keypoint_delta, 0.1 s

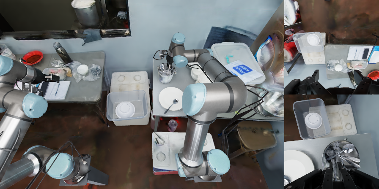R 181 867 813, -7 98 18, 17 -17 97, 14. L -498 630 504, -3 88 48, -100 -3 -2, 88. Camera 1054, -1 84 55, 100 2 0

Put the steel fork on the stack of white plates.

R508499517485498503476500495
